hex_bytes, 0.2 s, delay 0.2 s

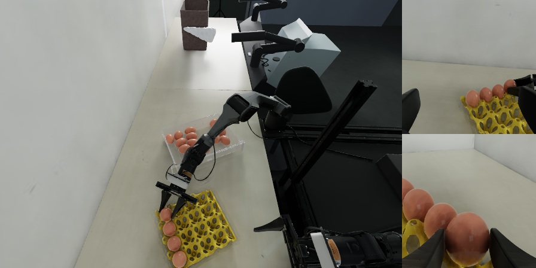R -115 672 237, -40 28 -87, -91 0 42, 41. L 149 512 83, -99 12 -3, -4 -5 100, 98. Camera 736, 0 75 67, 100 0 0

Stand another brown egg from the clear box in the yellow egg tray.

7FA7F78027FF80A80B713800800800800800800000
